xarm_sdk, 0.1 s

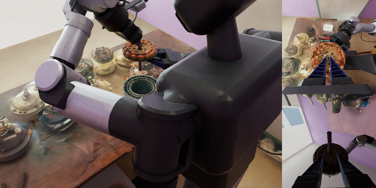R 364 -104 332, 61 77 20, -79 62 1, 43. L 379 -84 385, -2 -64 -77, -100 2 0, 13. Camera -195 457 862, 53 -51 -68, -69 -72 0
right.set_servo_cartesian([364.4, -104.4, 331.6, 2.2, 78.2, 54.0])
right.set_gripper_position(356)
left.set_servo_cartesian([378.6, -84.1, 385.1, 179.9, -39.6, -91.1])
left.set_gripper_position(108)

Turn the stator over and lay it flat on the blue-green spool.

right.set_servo_cartesian([371.5, -94.3, 334.6, 1.9, 78.2, 53.8])
right.set_gripper_position(355)
left.set_servo_cartesian([378.6, -85.2, 387.6, 180.1, -39.9, -91.4])
left.set_gripper_position(0)
